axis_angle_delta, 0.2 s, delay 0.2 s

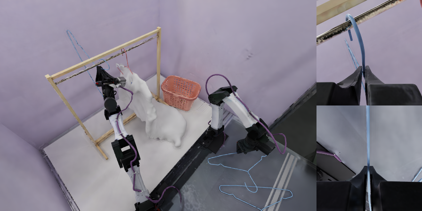R -196 -281 98, -13 -19 -97, -81 58 0, 3. L 556 76 510, 49 -38 78, 3 -89 -45, 6. Camera -105 333 990, 44 -46 -77, -72 -70 0

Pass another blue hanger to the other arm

right rotation: -1.00 0.02 0.07 0.1; gripper: 0.0
left position: -0.9 0.9 -0.7; rotation: -0.30 0.95 0.10 20.2; gripper: 0.0
